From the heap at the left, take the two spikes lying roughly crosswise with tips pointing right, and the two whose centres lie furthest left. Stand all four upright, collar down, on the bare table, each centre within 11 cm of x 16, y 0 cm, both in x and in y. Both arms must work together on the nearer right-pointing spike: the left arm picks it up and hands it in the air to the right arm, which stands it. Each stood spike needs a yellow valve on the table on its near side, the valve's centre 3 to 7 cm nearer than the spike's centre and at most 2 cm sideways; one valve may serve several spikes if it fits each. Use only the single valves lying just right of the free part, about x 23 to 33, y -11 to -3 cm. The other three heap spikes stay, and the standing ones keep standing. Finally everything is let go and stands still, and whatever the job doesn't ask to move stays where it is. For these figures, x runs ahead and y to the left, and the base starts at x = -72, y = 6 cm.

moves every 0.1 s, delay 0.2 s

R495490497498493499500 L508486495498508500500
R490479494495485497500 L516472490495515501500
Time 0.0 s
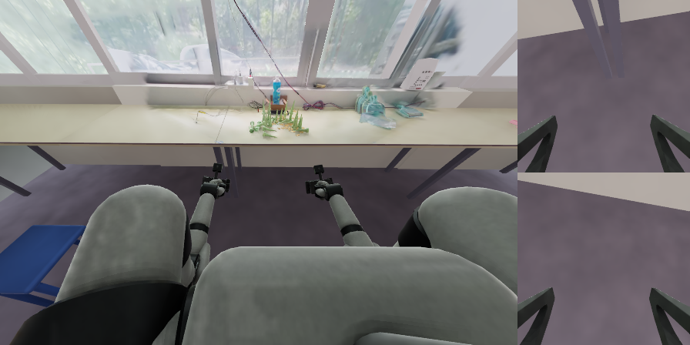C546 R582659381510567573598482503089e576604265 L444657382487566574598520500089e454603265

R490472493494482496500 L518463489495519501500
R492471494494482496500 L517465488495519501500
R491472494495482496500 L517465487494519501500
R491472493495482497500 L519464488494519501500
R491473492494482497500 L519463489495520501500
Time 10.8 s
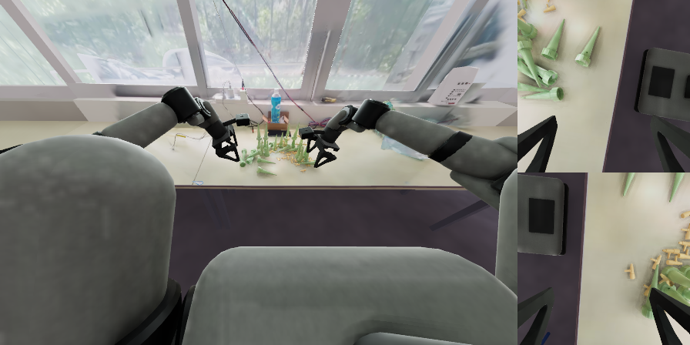C545 R552596365468595498492499600089e607542285 L479585363546588508516501401089e413545283

B519497500
B519497500
B519497500
B519497500
B518497500
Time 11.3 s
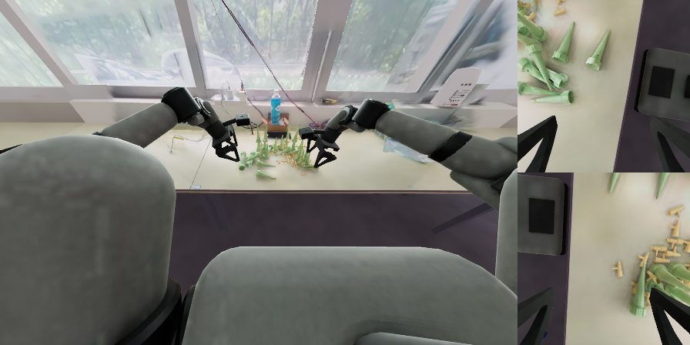C545 R554600368468595498491499600089e610546288 L481589364546588509518501402089e416549283

B518497500
B518497500
B519497500
B519497500
B519497500
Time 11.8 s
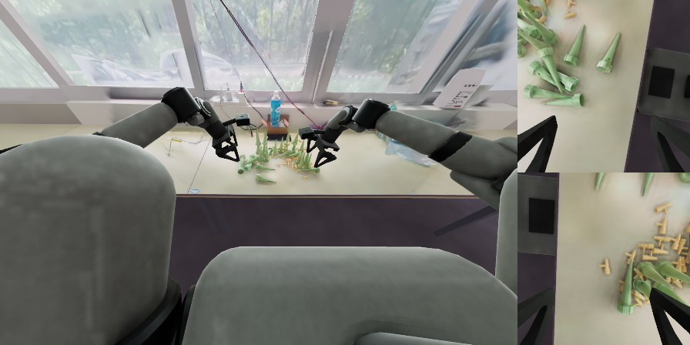C546 R552595364468595498491499600089e608542284 L479585361546588509517501402089e414545280

B519497500
B519497500
B518497500
B518497500
B518498500
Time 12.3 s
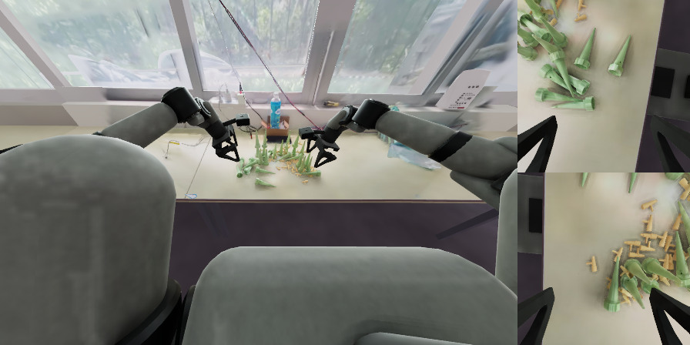C545 R550595363468595498491499600089e606542283 L477585360546588509517501402089e412545279

B519498500
B514498500
B509498500
hold
hold
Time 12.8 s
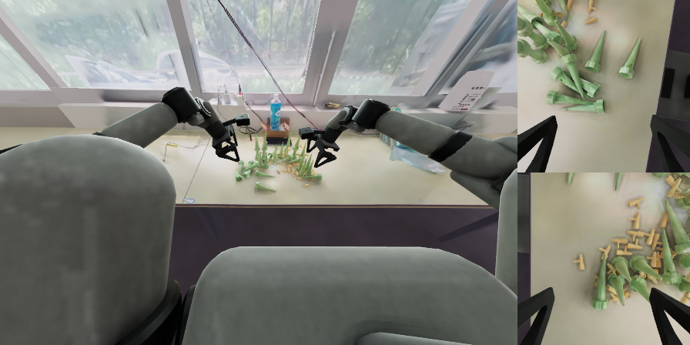C545 R555596364468595498492499600089e609542283 L482585361546588508516501401089e416545281

hold
hold
R488502508501498495460
R475503515501497491460
R465510515502495491460
R467516514502495492478e472499525
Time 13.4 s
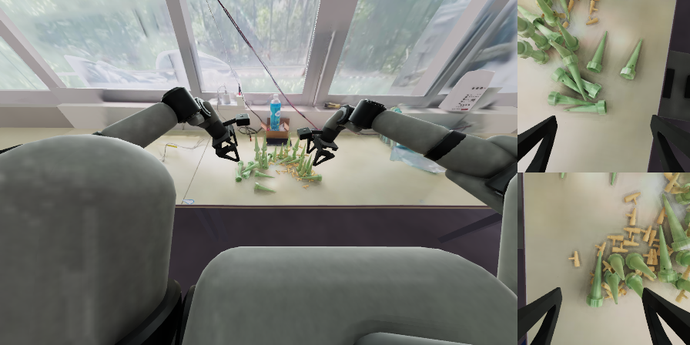C545 R552597366475597498491500600054e606543286 L482585361546588508516501401089e416545280

R478517511501497494494e477496519
R482518513502498494500
R480519516504497492500
R480520511503497493500
R482521505501496495500
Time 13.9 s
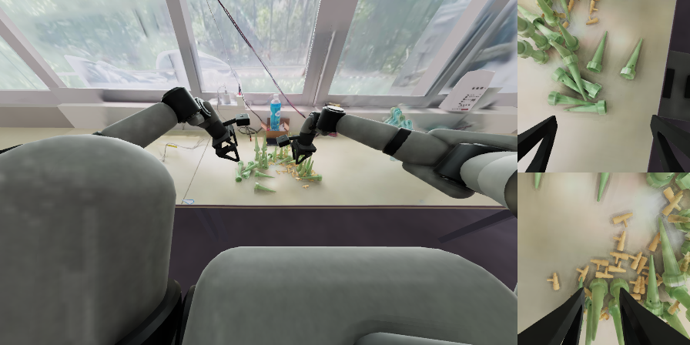C545 R541606372489599499485499599032e594544296 L482585361546588508516501401089e416545280

R490518507502498495500e483499509
R493517507502498495500e485497508
R493514504501498497500
R491508506502498498500
R495507505502499498500
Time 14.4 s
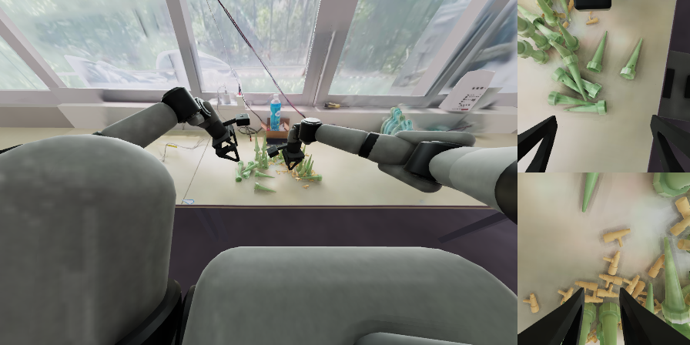C545 R536616374497600498480501598032e586546301 L482585361546588508516501401089e416545280

R497508502
R498508501
R499509500e497499501
R499510500e496498501
R498507500
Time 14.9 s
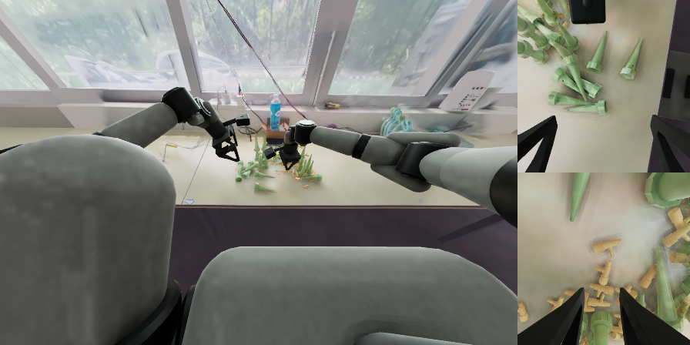C545 R535620375499600500480500598032e584547302 L482585361546588508516501401089e416545280

R498501503
R498500502
R499500502
R499500502
R498500502
hold
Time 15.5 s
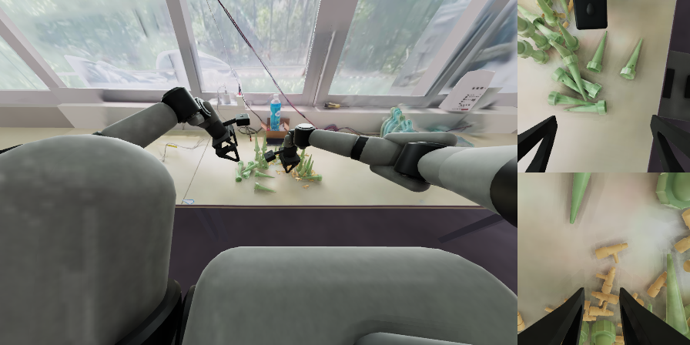C545 R535622374500600500480500598032e583547303 L482585361546588508516501401089e416545280

hold
hold
hold
R500502501
R499505501500502500500
R499507501
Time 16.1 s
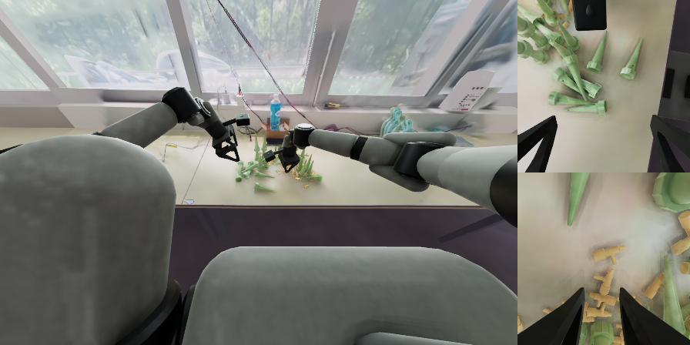C545 R534622375499600500479500598032e582547303 L482585361546588508516501401089e416545280

R499510500
R501509500
R501507500
R500504500500500500495
R499501500500500500495
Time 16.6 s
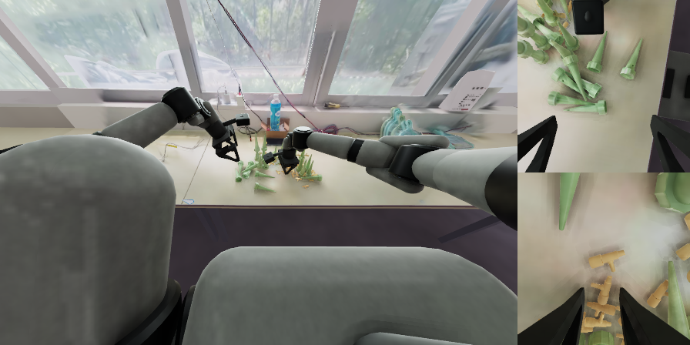C545 R534625375499600500481500598032e581549303 L482585361546588508516501401089e416545280

R499501500500500500492
R500501500500500500492
R500501499500500500492
R500501499500500500492
R501501499500500500492
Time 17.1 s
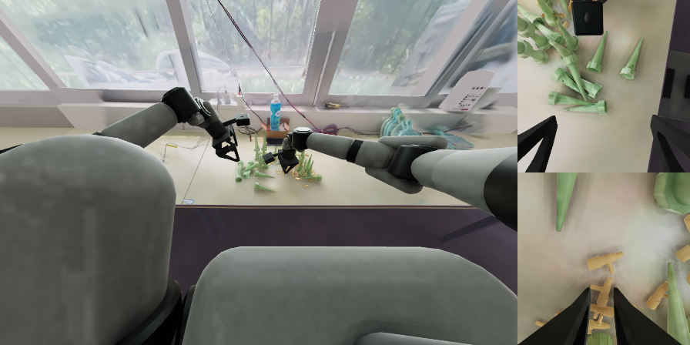C545 R534625375499600500481499598019e581549303 L482585361546588508516501401089e416545280

R501502499500500500493
R500501499499500500495
R499501498499500500495
R500501499500500500495
R500501499500500500495
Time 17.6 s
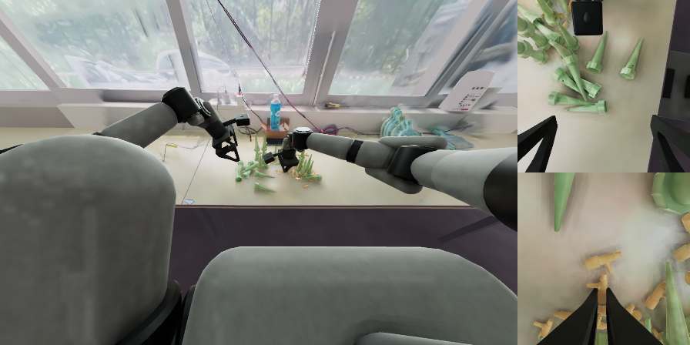C545 R534625376499600501481499598007e581549303 L482585361546588508516501401089e416545280

R500501499500500500495
R500487499499500500506
R500473499
R501476502
R502486505
R502497501
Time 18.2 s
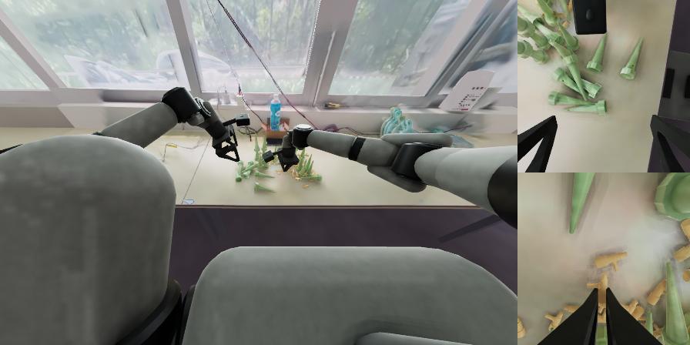C545 R533619375499600500480499598007e582547303 L482585361546588508516501401089e416545280

R502499499
R502499500
R502499500
hold
hold
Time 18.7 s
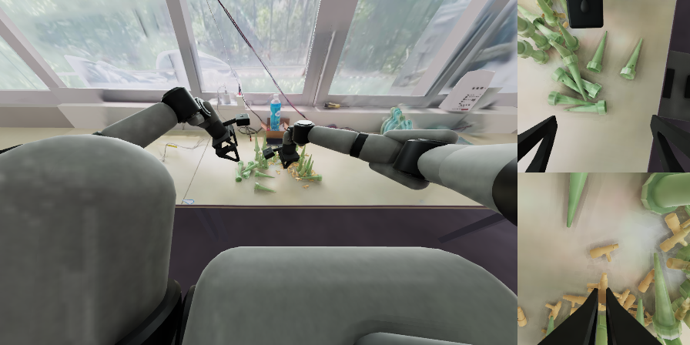C545 R533619375499600500481500598007e583545303 L482585361546588508516501401089e416545280

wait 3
R513485496500505500500
R526470492500511500500
R523469484501513499500
R513477476502512499500
R502488474501508500500
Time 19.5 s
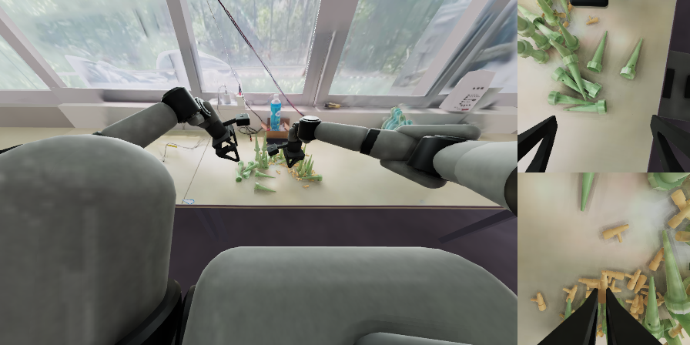C545 R541610371499600500494500600007e588542300 L482585361546588508516501401089e416545280

R493497474501507500500
R488501474501509500500
R484503474501508500500
R480505477501508500500
R476509475501509501500
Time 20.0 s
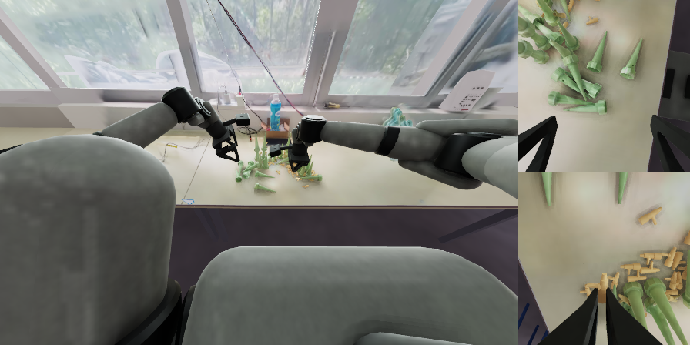C545 R538608357500600500510500599007e592539297 L482585361546588508516501401089e416545280

R474509476501507501500
R472510478500507501500e485516508
R471511480501508501500
R471511481501507501500
R470511483501507501500
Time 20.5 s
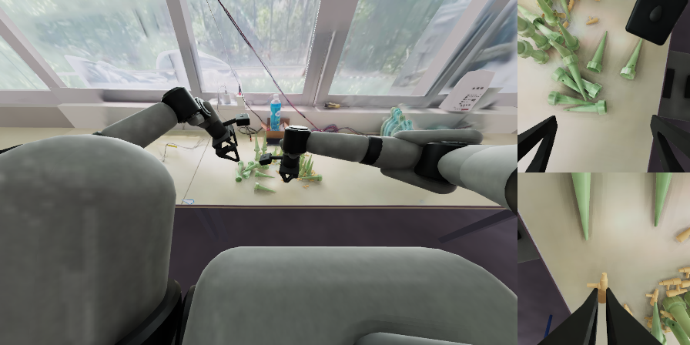C545 R527612345500600501527499596007e586544300 L482585361546588508516501401089e416545280

R469509489502510500500
R466507490502510500500e472513511
R464509490501509501500e469497511
R466510493501508501500
R476505500502506500500
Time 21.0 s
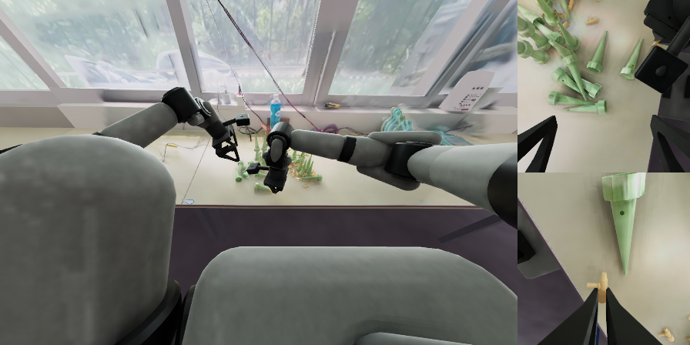C545 R513619337499600499541502591007e576545305 L482585361546588508516501401089e416545280

R481497508504504500500
R485498506504503500500e476472502
R488501501502502500500e480479500
R492502502
R493503504
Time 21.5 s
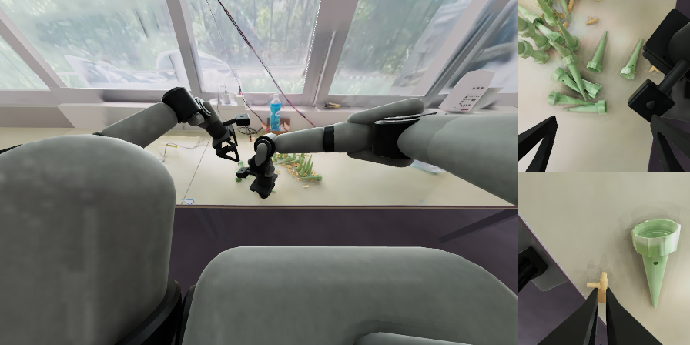C545 R506623335500600499548500588007e565533307 L482585361546588508516501401089e416545280

R496506501
R497508500e488489499
R497508500e486484498
R496501504
R496500502501500501534
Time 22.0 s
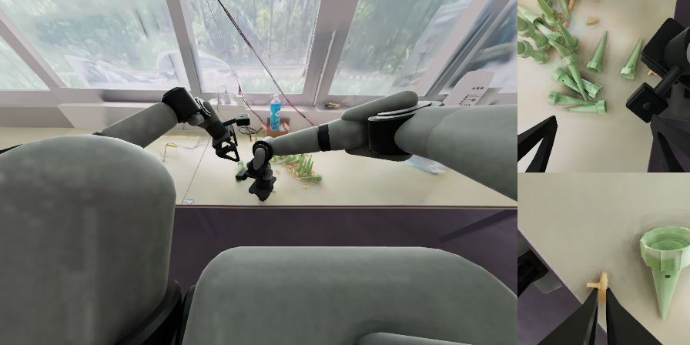C545 R506625335500600500549500587007e561530307 L482585361546588508516501401089e416545280

R497501500501499500534
R497500501501499500523e496497500
R498500501501500500505
R499500503
hold
